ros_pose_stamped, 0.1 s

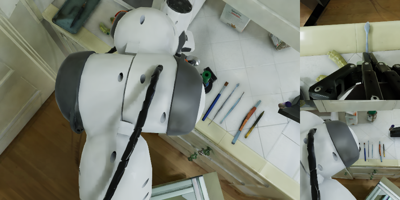R 460 -189 37, -15 22 -96, 82 57 1, 5. Camera 109 -94 1107, 23 -5 -97, -23 -97 0
pose: {position: {x: 0.4604, y: -0.1892, z: 0.0371}, orientation: {x: -0.456, y: -0.879, z: -0.065, w: 0.119}}
gripper: {position: 0.0051}

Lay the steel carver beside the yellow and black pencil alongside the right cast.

pose: {position: {x: 0.4639, y: -0.1951, z: 0.0243}, orientation: {x: -0.454, y: -0.880, z: -0.061, w: 0.127}}
gripper: {position: 0.0000}
